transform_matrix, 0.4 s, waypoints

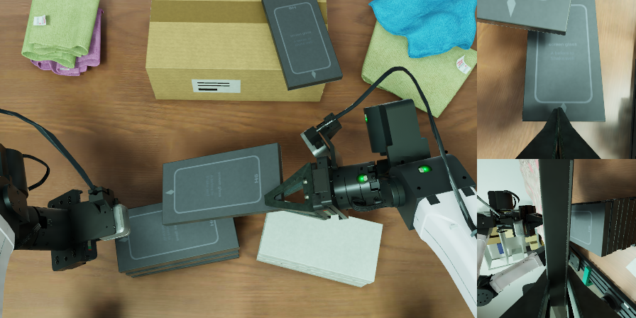R 224 -40 223, -4 92 -40, 3 -40 -92, 12. L 192 205 143, 12 -59 -80, -98 -20 -1, 0. Camera 32 11 904, 35 0 -94, 0 -100 0
right matrix: 0.999 0.028 -0.042 0.224 0.050 -0.398 0.916 -0.040 0.009 -0.917 -0.399 0.223; gripper: 0.012
left matrix: 0.152 -0.981 0.123 0.192 -0.786 -0.196 -0.586 0.205 0.599 -0.008 -0.801 0.143; gripper: 0.000

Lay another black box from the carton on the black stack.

right matrix: 0.986 0.066 -0.151 0.199 0.165 -0.389 0.906 -0.019 0.001 -0.919 -0.395 0.215; gripper: 0.000
left matrix: 0.156 -0.982 0.103 0.185 -0.772 -0.186 -0.608 0.201 0.617 0.015 -0.787 0.129
